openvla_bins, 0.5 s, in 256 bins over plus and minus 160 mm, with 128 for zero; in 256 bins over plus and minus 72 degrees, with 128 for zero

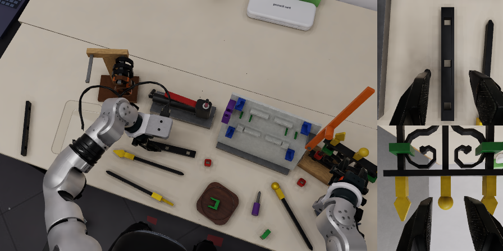R 355 88 764, 51 -48 71, -81 -55 21, 33. L -73 41 918, 50 42 75, -24 91 -35, 41. Camera 922, 0 -36 -93

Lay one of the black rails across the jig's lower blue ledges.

128 128 128 128 128 128 107 128 128 128 127 129 127 125
